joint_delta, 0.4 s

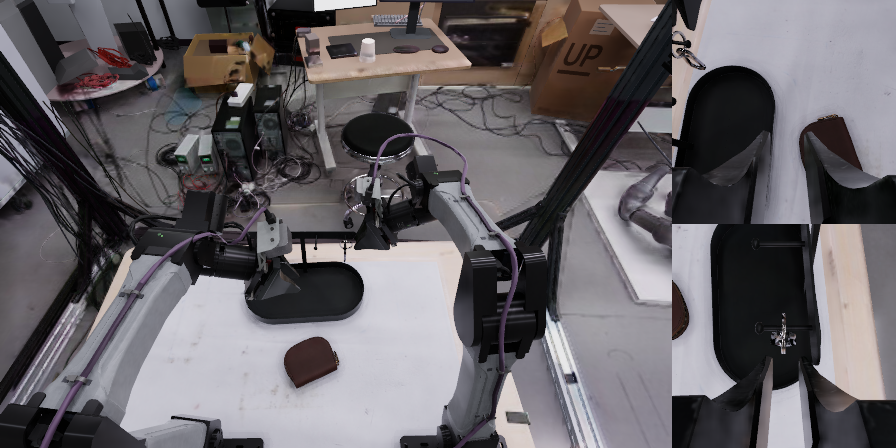R joints 5 110 94 -60 -61 -73, 383 -63 189, 4 88 -47, 100 -5 -1, 18. L joints -8 74 68 -57 60 61, 248 65 248, 12 -89 -44, -99 -12 -3, 24. Camera -92 -13 809, 65 0 -76, -1 -100 -1

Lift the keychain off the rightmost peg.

R513492469546506528501 L500500500500500500499
